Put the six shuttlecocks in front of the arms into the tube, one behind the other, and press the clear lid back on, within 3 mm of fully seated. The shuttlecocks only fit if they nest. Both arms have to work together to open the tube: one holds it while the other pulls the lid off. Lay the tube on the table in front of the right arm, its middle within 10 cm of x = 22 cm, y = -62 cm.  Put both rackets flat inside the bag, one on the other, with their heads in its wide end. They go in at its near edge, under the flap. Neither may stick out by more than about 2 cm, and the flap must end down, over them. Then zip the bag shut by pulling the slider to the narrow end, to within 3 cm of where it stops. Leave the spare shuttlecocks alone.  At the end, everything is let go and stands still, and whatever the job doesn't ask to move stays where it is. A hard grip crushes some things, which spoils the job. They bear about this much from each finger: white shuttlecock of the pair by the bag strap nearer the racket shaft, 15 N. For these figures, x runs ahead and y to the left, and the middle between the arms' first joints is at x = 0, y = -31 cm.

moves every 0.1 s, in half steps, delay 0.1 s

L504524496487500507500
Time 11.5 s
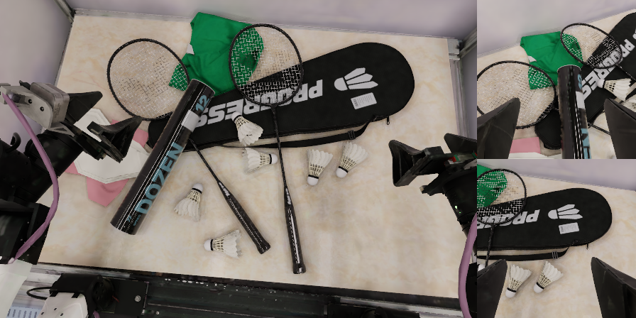C575 R573616292489526596599500511087 L444619309553511584585496447087

L509548491475498515500
L511570487464498524500
L513574485461496528500
L507574485459496532500
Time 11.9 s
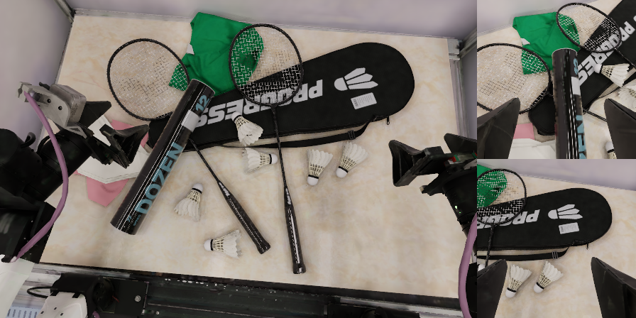C575 R573616292489526596599500511087 L446627307553524581585493447087

L502576484457494534500
L500578484457494534500
L500578484457494534500
L500576482457494534500
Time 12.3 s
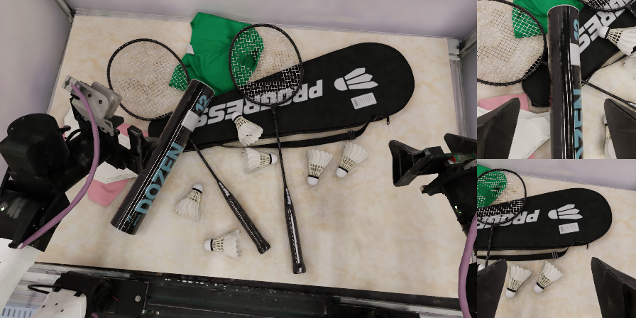C575 R573616292489526596599500511087 L449639305547549573586494449087

L500574482459494534500
L500566484463496532500
L499556486467496527500
L497542488472496523500
